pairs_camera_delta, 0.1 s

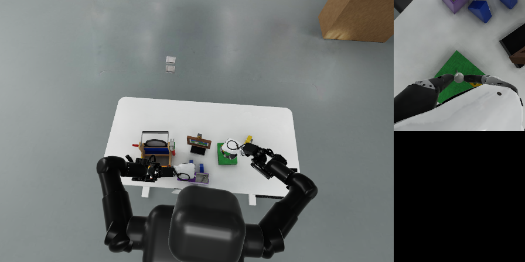R 161 141 1203, -25 58 78, -66 -69 29, 13, tips -19 119 199, -20 160 220, -32 110 174, -53 115 167, -72 125 156. L -59 254 1188, -5 45 89, 100 2 5, 25, tips 30 114 189, 33 175 200, 39 126 148, 60 131 142, 82 134 135. Camera 1247, 1 -41 -91

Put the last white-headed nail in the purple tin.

R: position x=-38 y=+40 z=-16 rotation rx=-5.8 ry=-0.3 rz=+3.8 grip=-13 ring ring_x=+0 ring_y=+0 ring_z=+0 | L: position x=-3 y=+1 z=+1 rotation rx=-0.1 ry=-0.7 rz=+0.3 grip=-25 thumb thumb_x=+0 thumb_y=+0 thumb_z=+0 index index_x=+0 index_y=-1 index_z=+0
